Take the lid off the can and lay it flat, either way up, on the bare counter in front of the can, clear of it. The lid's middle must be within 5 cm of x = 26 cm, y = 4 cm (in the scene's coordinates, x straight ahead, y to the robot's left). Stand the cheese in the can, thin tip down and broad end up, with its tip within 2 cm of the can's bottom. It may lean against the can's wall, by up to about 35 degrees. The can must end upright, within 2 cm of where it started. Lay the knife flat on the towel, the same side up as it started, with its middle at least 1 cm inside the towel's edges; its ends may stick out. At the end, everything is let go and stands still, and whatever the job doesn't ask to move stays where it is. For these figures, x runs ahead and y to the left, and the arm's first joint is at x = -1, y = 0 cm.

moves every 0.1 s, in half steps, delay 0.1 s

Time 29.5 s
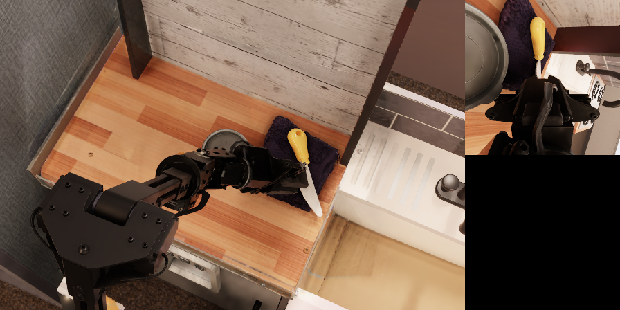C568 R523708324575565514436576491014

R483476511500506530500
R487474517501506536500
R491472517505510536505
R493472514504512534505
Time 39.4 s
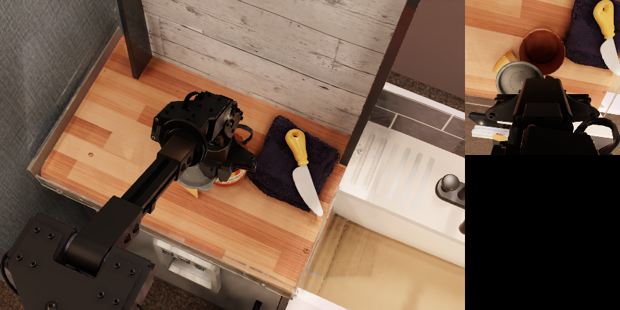C568 R496701324502600497403503523007

R459516477502508500494
R467512482500504500494
R473510484500504500494
R483508491
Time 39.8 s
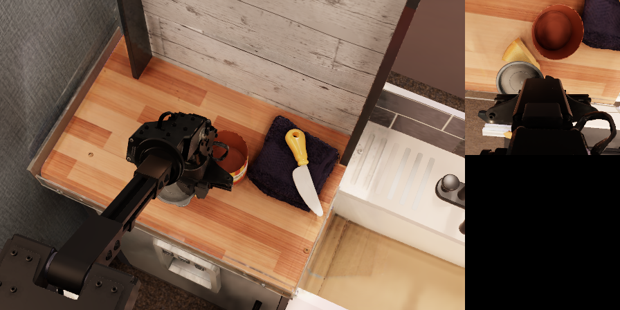C568 R489703320502600497404503529007

R486510493502502498494
R486512493
R485512491500502500494
R485510491
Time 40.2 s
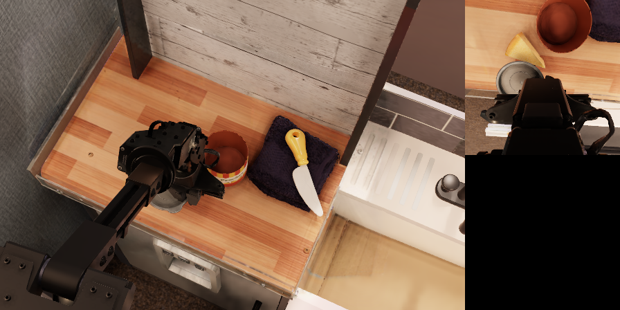C568 R487705318502600498405503531007

R484512493500502500494
R484512493502504500494
R490508495
R492504497
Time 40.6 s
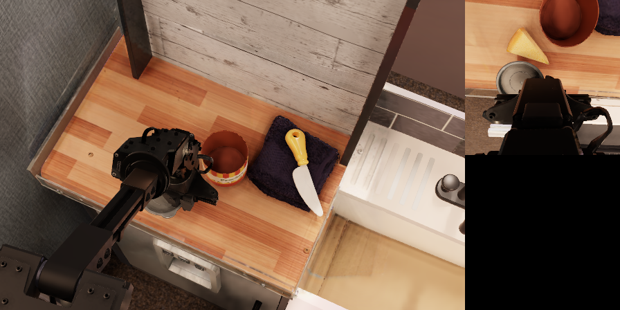C568 R485706317502600497406503533007

R494502500
R496504500
R496504500
R496504500
R496504500
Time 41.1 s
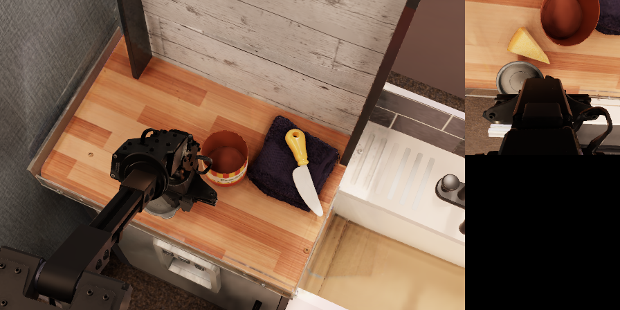C568 R485706317502600498406503533007

R496502500
hold
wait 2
R500518500
R498536498
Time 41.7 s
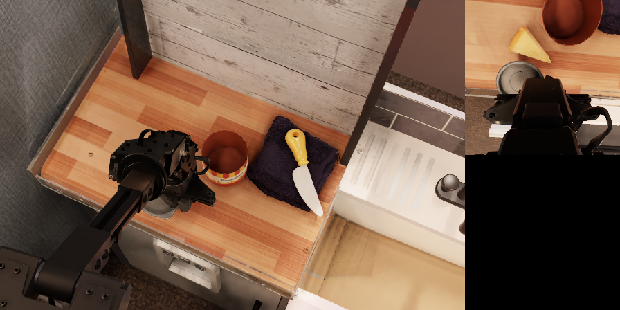C568 R485707317503600499406503533007

R498544494
R498544496
R498536496
R498530496
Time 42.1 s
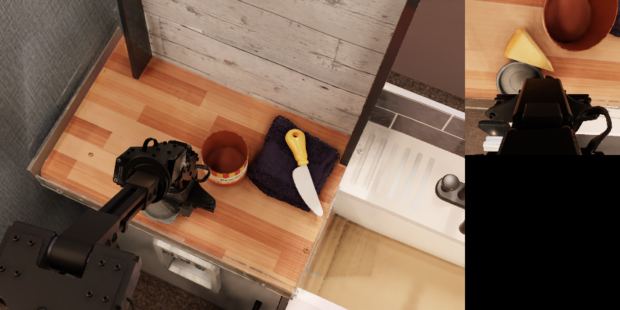C568 R485714317503600500406503533007

R498518498496500500515
R498508498496500500515
R500502500498500500512
hold
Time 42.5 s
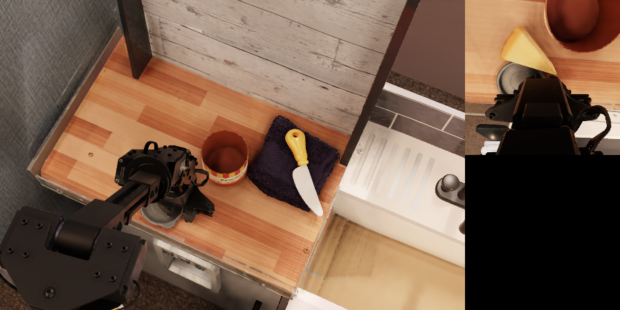C568 R484717317503600499406503533018

hold
hold
hold
R502472502
R502444504
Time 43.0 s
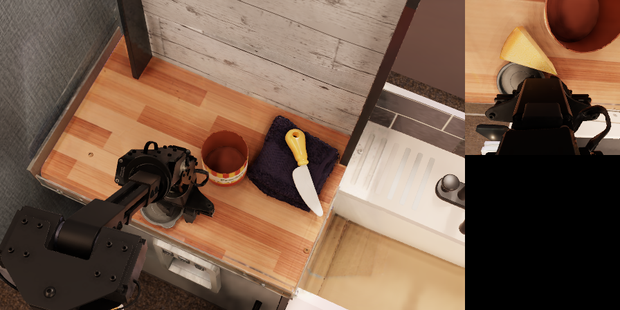C568 R484717316502600497406503533019

R497434512504490498500
R491436515506478498500
R491460509504484500500
R497484508504494500500
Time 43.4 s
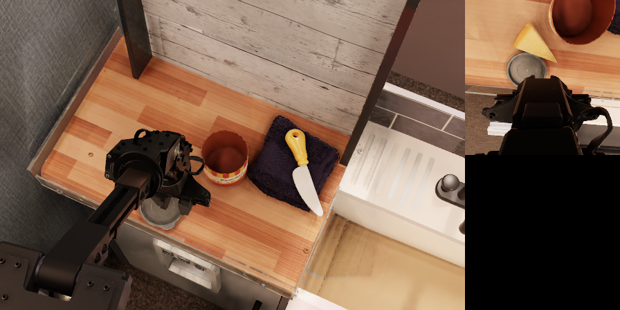C568 R483707317503600496404503528019

R500494502
R500494502
R500496502
R500496502
R500496502
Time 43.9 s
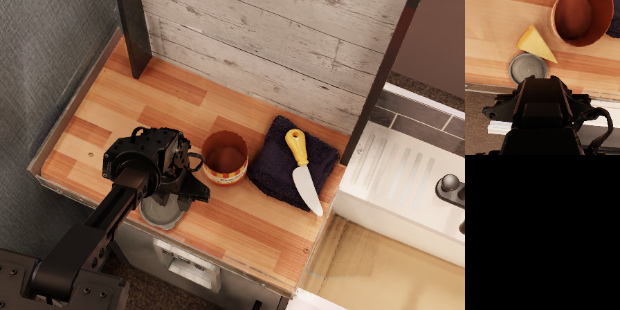C568 R483706317503600497404503527019

hold
hold
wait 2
R499498508494484498506
R499496516490470497506
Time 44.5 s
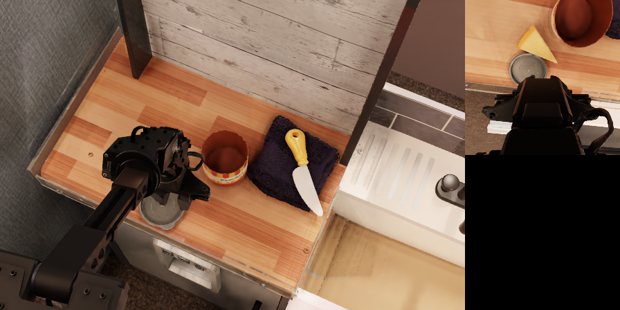C568 R483705317503600497403503524020

R497496520488466497509
R497500520486466497507
R496500522486466497509
R497500518486466497507
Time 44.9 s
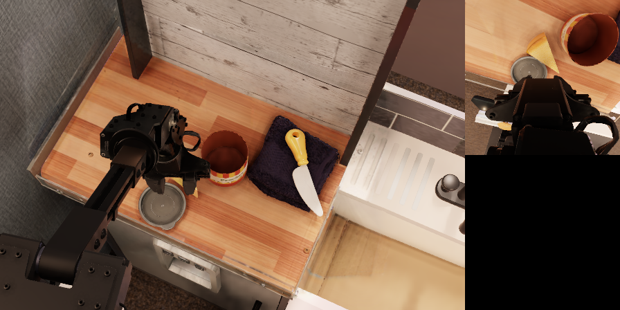C568 R483703321506599491400506500029

R497500516486464497509
R497502518486464497507
R497504518488466497509
R497504516486466497507
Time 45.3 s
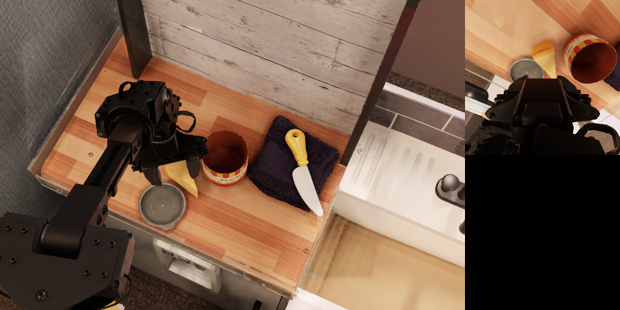C568 R482703325510598484403506475039

R497504516486466495508
R499504516488466495506
R497508516488470497500
R497510516490476497500
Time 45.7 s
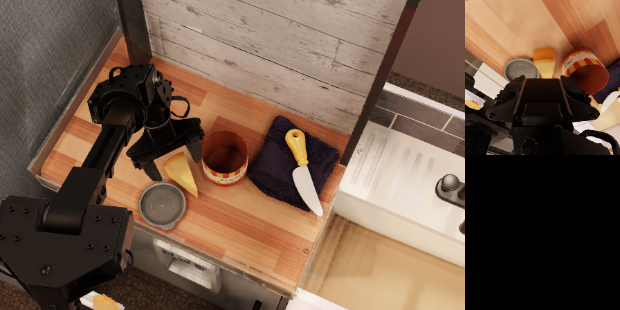C568 R482702328517596479413505452046

R497510514490478497500
R497508508494486498500
R499510508494486498500
R499514508492478497500
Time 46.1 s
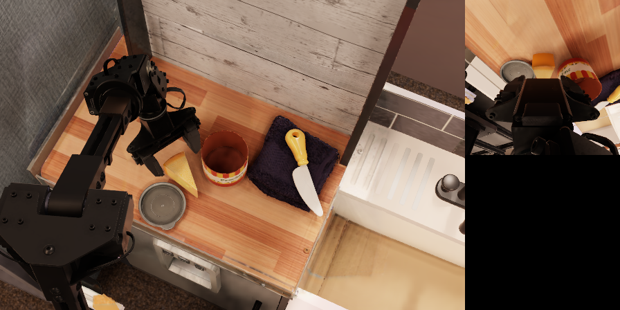C568 R482704331521595477420503441047

R497516510490476497500
R498512506492486499500
R498506502
hold
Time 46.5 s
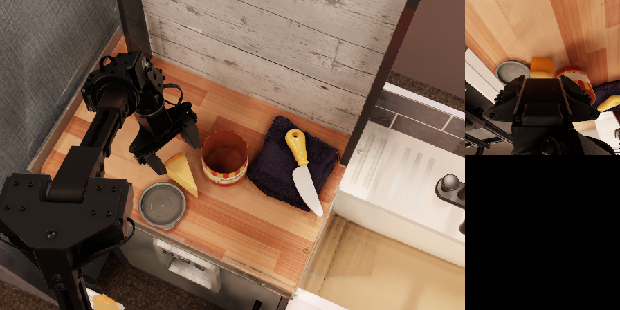C568 R482705332524594475427501432047

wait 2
R500516498
R500528498
R498534496
R498536498
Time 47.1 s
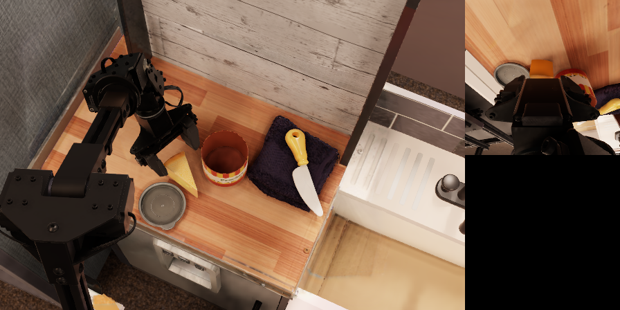C568 R482708333524594475428500431047

R498536494
R498534494
R500522494500502498460
R500510496500502498460
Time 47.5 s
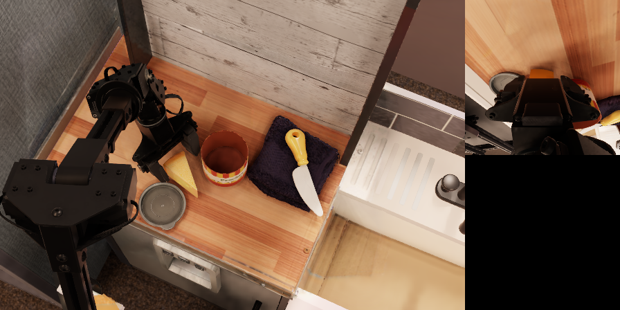C568 R482713332524594475429500430040

R498506498502502500467
R498506498502502500468
R498506498502502500469
R498506498502502500469
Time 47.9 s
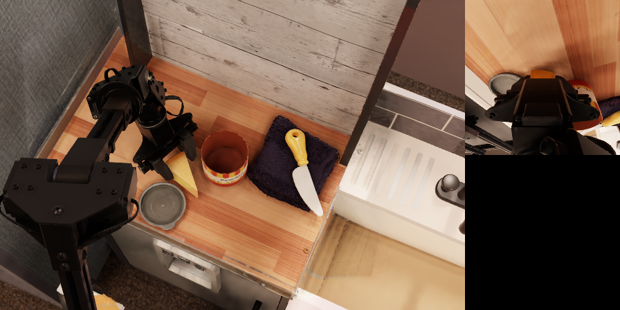C568 R482714332525594475429500430032

R498482500
R498458502
R498450502
R498450504
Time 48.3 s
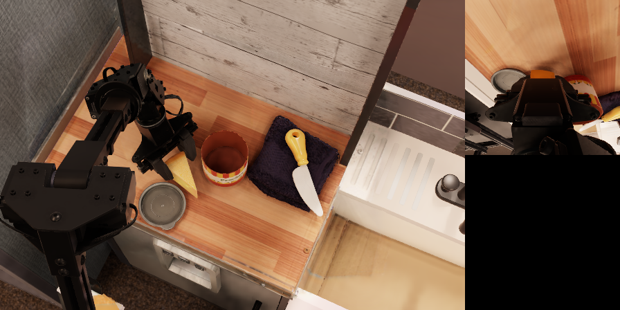C568 R482711331525593474428500431032

R500468506
R500484504
R498492502
R500492502
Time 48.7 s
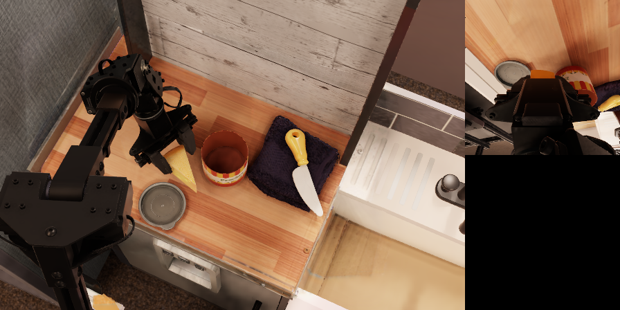C568 R482706332526593475427501431032

R500492502
R498492502
R498494502
hold
hold
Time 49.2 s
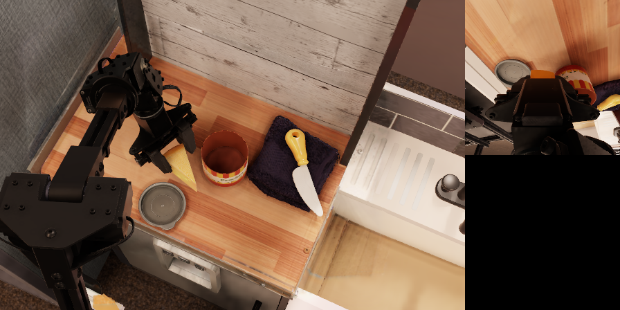C568 R482706332526593474428501431032

hold
R504488502511500511490
R510476503524500524490
R518470503530502526490
R528472498528504526490
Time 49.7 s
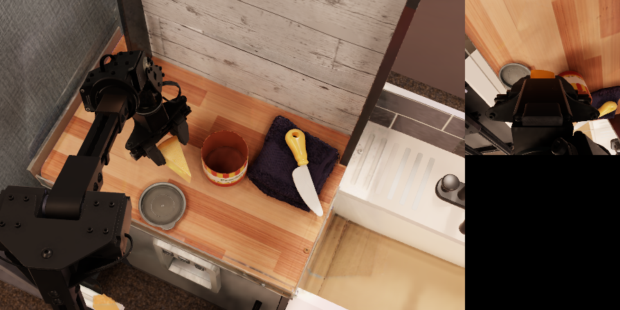C568 R480702333515598485431500428032

R524474498528504526490
R524474498528506526490
R526474498530506526490
R526476498528506526490
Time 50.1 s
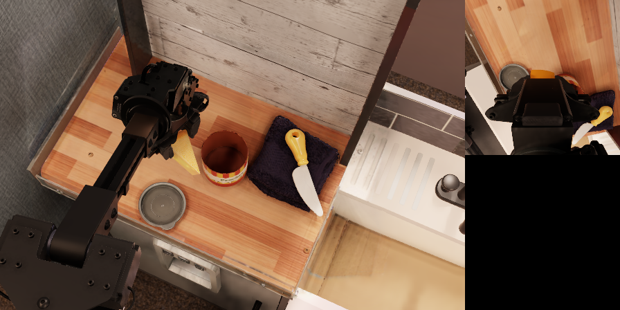C568 R483696334493600505432499427032

R526480498528506526490
R526482498528508526490
R528486498526508526490
R530486498526506528490
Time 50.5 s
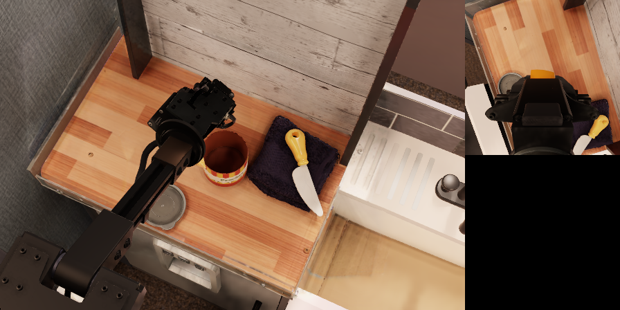C568 R485691335472593525432500426032

R534486494524506528490
R540488495522506528490
R542498495522506530490
R542506497522506530490
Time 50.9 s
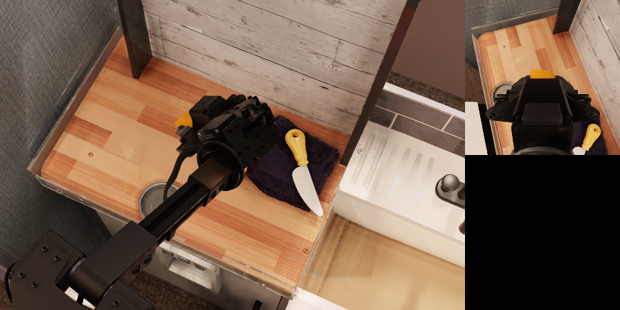C568 R490686336454578543433501426032

R538514499522506530490
R534516498522506528490
R526536496516504525490
R517554493513504521490
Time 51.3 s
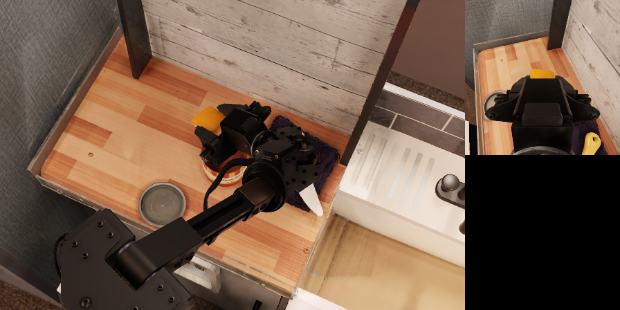C568 R495687336440558555433501426032

R509558493505504514490
R507552492497504508490
R502546494496504504490
R502544494
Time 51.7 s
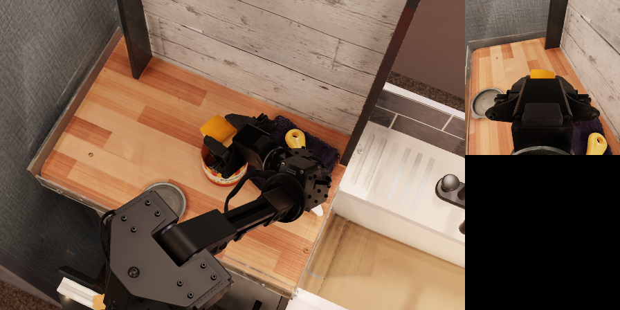C568 R496695337436550559433502426032

R504532494496504502519
R502518494496504502519
R504510494496504502516
R504510494
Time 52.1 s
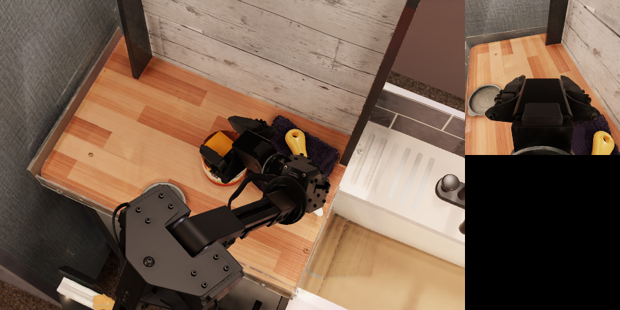C568 R496699337436550558433501426047

R504510494
R504510494
R502508494
R513484489
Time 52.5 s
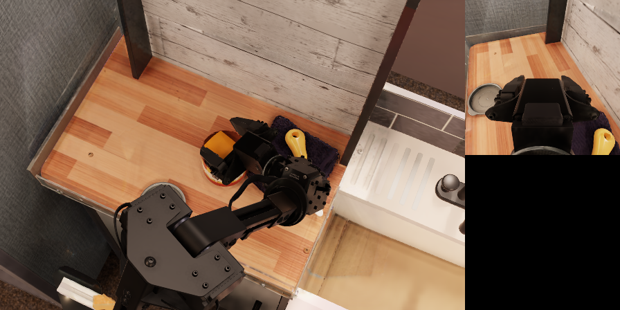C568 R497699336436550559432500426048

R521462481
R523438482
R519422485
R513426493
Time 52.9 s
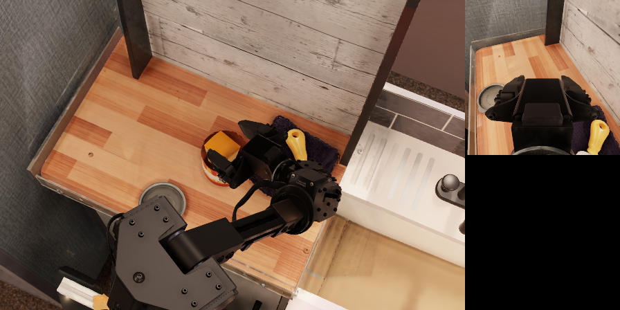C568 R500693333437550559431498428048

R506438494
R500464496
R500484498
R500494498
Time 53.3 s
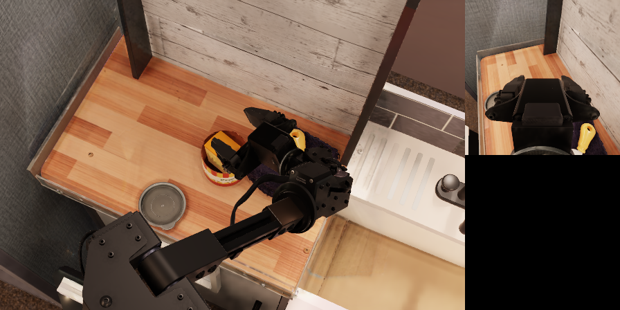C568 R501684333437550560431500428048

R500494498
R500494498
R500494498
R500496498
hold
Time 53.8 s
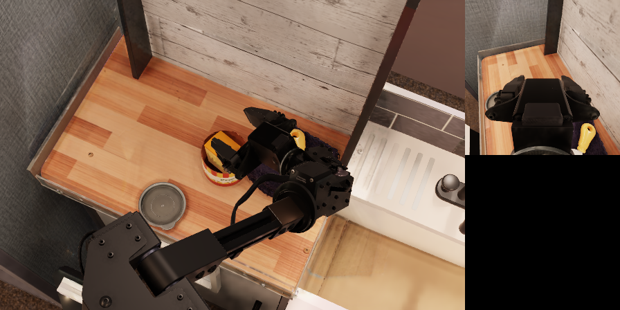C568 R501683333437550560431499428048

hold
hold
hold
hold
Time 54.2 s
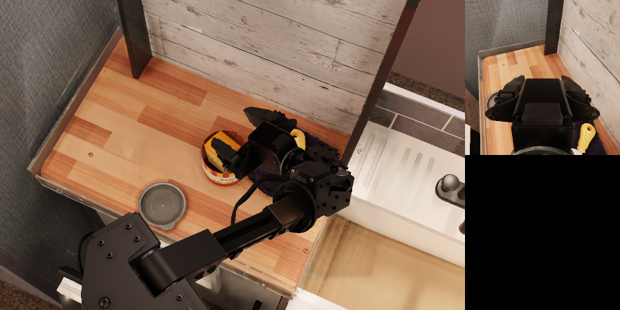C568 R501683332437550559431499428048

hold
hold
hold
hold
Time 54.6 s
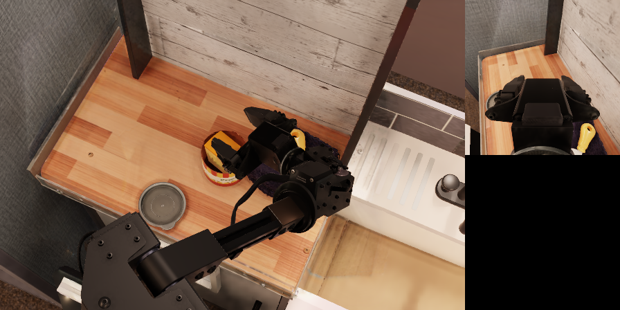C568 R501683332437550559431499428048

hold
hold
hold
hold
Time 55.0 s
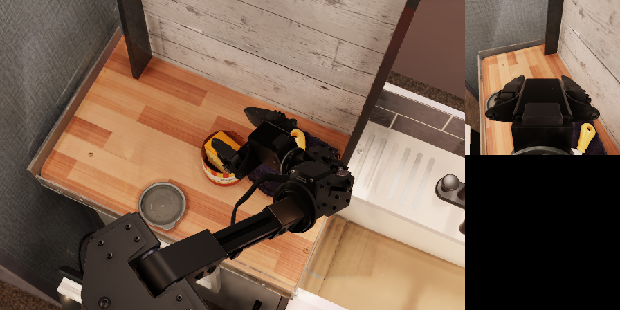C568 R501683332437550559431499428048

done
